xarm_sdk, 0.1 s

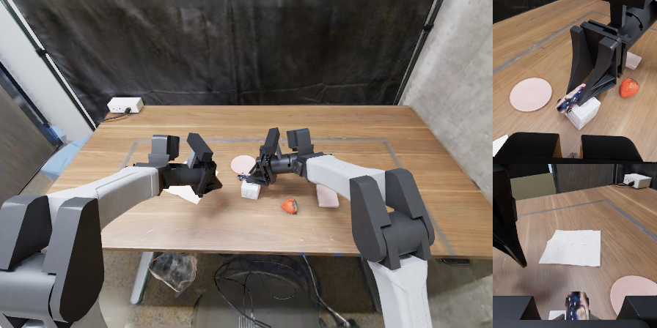R 512 22 65, 19 92 -34, 97 -23 -9, 25. L 455 117 95, 44 -74 -51, -84 -54 5, 0. Camera 37 18 637, 68 2 -73, 2 -100 -2
right.set_servo_cartesian([511.9, 22.3, 65.1, -165.0, -69.2, 62.6])
right.set_gripper_position(293)
left.set_servo_cartesian([454.8, 117.4, 95.2, 174.4, -59.3, -52.6])
left.set_gripper_position(0)

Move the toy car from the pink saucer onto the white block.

right.set_servo_cartesian([513.6, 18.1, 80.1, -178.2, -72.6, 75.5])
right.set_gripper_position(176)
left.set_servo_cartesian([454.6, 117.2, 95.2, 174.2, -59.2, -52.4])
